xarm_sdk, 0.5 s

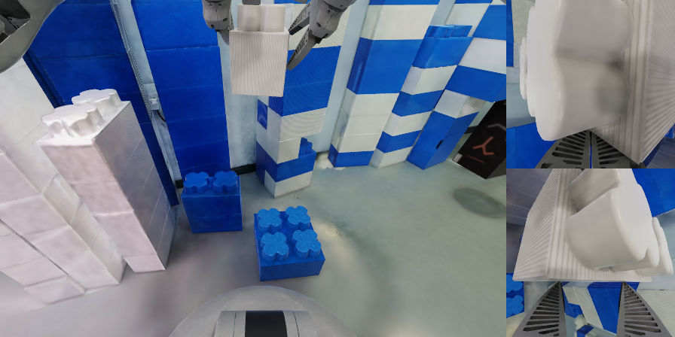R 722 -83 957, 69 34 -64, 70 -8 71, 100. L 737 88 973, 77 -8 -64, -64 3 -77, 0. Base. Camera 45 26 1052, 78 0 -62, 0 -100 0
right.set_servo_cartesian([722.1, -83.3, 957.3, 132.1, -17.2, 101.5])
right.set_gripper_position(705)
left.set_servo_cartesian([737.3, 87.8, 973.1, -129.7, -1.3, -94.6])
left.set_gripper_position(0)
base.move(0.0, 0.0, 0.0)

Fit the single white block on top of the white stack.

right.set_gripper_position(706)
left.set_servo_cartesian([737.3, 87.8, 973.1, -129.7, -1.3, -94.7])
base.move(-6.9, 23.5, 1.1)
